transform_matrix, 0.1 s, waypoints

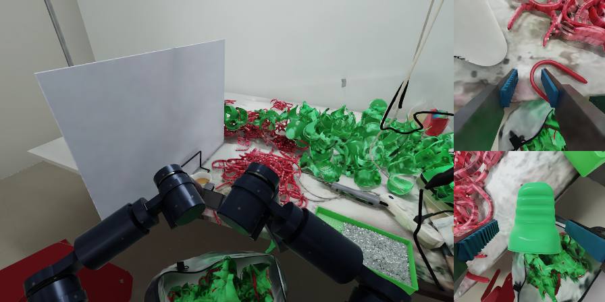R 544 -132 35, 34 -22 -91, -89 -38 -24, 91. L 657 43 22, 52 -25 -82, -42 -91 0, 33. Base. Camera 140 2 557, 85 -1 -53, -2 -100 -1
right matrix: 0.290 -0.895 0.340 0.544 -0.899 -0.376 -0.224 -0.132 0.328 -0.241 -0.913 0.035; gripper: 0.091
left matrix: 0.740 -0.424 0.522 0.657 -0.344 -0.906 -0.248 0.043 0.578 0.004 -0.816 0.022; gripper: 0.033
base: 0.000 0.000 0.000

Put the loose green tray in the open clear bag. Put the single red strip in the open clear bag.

right matrix: 0.289 -0.894 0.342 0.546 -0.899 -0.376 -0.224 -0.134 0.329 -0.243 -0.913 0.029; gripper: 0.033
left matrix: 0.740 -0.425 0.521 0.660 -0.345 -0.905 -0.248 0.041 0.577 0.004 -0.816 0.017; gripper: 0.000
base: 0.000 0.000 -0.001
